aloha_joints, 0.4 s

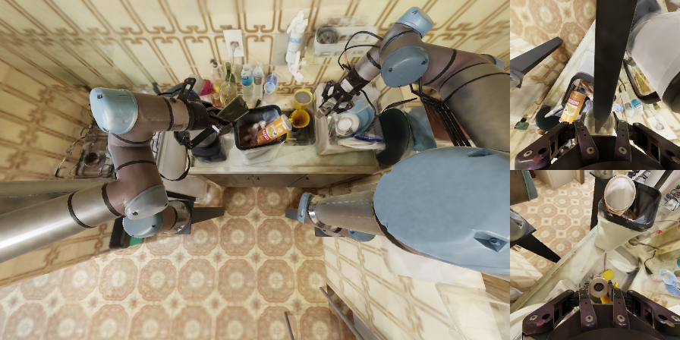R joints 73 -89 107 -97 -74 31, 474 -317 288, -9 30 -95, 76 63 13, 41. L joints 28 -118 135 -150 -81 -9, 354 85 394, 46 -53 -71, 76 65 0, 54. Camera 52 -18 833, 25 1 -97, 1 -100 -1
[0.483, -2.057, 2.349, -2.614, -1.412, -0.157, 0.62, 1.272, -1.553, 1.861, -1.695, -1.294, 0.548, 0.47]

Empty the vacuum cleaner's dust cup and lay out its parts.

[0.483, -2.057, 2.349, -2.614, -1.412, -0.157, 0.17, 1.422, -1.487, 2.242, -2.247, -1.461, 0.344, 0.01]
